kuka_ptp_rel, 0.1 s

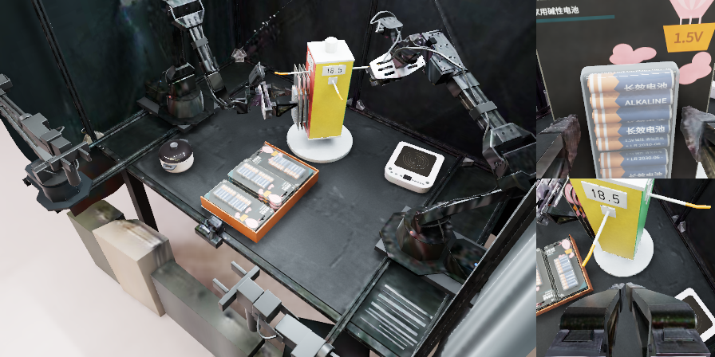R joints -26 -31 14 1 70 0, 131 -187 356, 23 55 -80, 92 -40 -1, 0. L joints -9 6 50 117 72 -148, 115 74 194, 75 -66 -1, -66 -75 -2, 55. Camera -758 -557 963, 53 44 -73, 64 -77 0

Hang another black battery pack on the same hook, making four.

L: PTP_REL {A1 -0.34, A2 -0.08, A3 0.43, A4 -0.14, A5 0.14, A6 0.31}
L: GRIP(55.2)
